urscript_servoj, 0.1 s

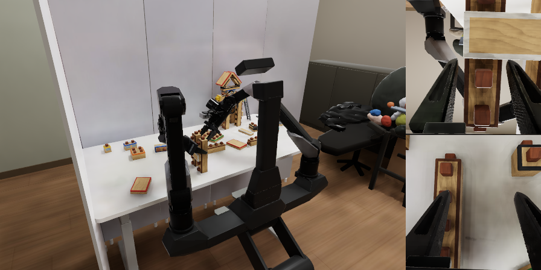R joints 32 134 -102 26 34 -46, 380 22 67, 2 71 -70, 100 -4 -1, 62. L joints -16 94 -38 12 -56 -114, 199 132 110, -5 -85 -52, 100 -4 -2, 51. Camera -638 602 613, 79 -45 -41, -49 -87 0
servoj([0.5665, 2.3462, -1.7791, 0.4468, 0.5946, -0.8035]) # right
rq_move(93) # right
servoj([-0.2738, 1.6344, -0.6627, 0.2161, -0.9701, -1.9924]) # left
rq_move(123) # left

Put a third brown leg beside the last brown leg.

servoj([0.6179, 2.2887, -1.6759, 0.4356, 0.4983, -0.7901]) # right
rq_move(89) # right
servoj([-0.2137, 1.6090, -0.7333, 0.3814, -1.0033, -1.8883]) # left
rq_move(121) # left
